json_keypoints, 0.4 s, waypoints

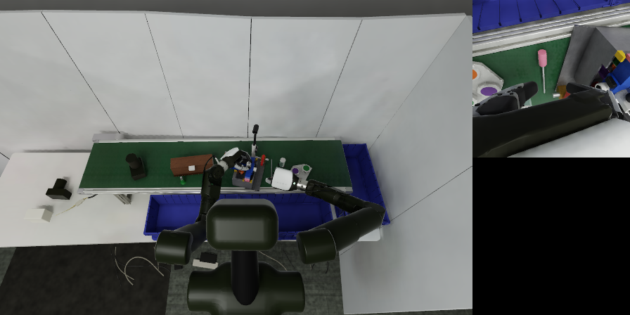R 383 -158 120, 49 17 -85, 8 97 24, 35, tips -6 120 172, -8 174 178, -15 118 112, -34 121 109, -54 124 107. L 463 -37 130, -23 -82 -53, 97 -25 -3, 22, tips 5 130 167, 8 173 170, 20 125 109, 38 127 108, 58 129 106. Camera -161 9 1270, 51 2 -86, -1 -100 -2
{"right": {"points": [323.5, -178.5, 222.1, 380.5, -185.0, 113.1, 385.0, -131.4, 126.3], "thumb": [-5.9, 119.7, 172.4], "index": [-7.8, 174.0, 177.6], "middle": [-14.9, 118.4, 111.5], "ring": [-34.2, 120.8, 109.1], "little": [-54.0, 123.7, 107.4]}, "left": {"points": [490.5, 61.0, 193.3, 483.2, -42.2, 128.9, 442.9, -31.7, 130.3], "thumb": [5.5, 129.6, 166.8], "index": [7.6, 172.7, 169.9], "middle": [19.5, 124.9, 108.6], "ring": [38.2, 126.6, 108.4], "little": [57.7, 129.1, 105.7]}}

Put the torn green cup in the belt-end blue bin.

{"right": {"points": [322.0, -176.2, 228.8, 375.9, -180.9, 117.7, 382.8, -124.2, 134.6], "thumb": [-5.8, 120.3, 172.2], "index": [-7.8, 173.4, 177.5], "little": [-53.9, 123.7, 107.3]}, "left": {"points": [488.2, 68.7, 252.1, 470.8, -36.6, 196.2, 451.5, -31.5, 196.3], "index": [7.6, 172.6, 169.9]}}
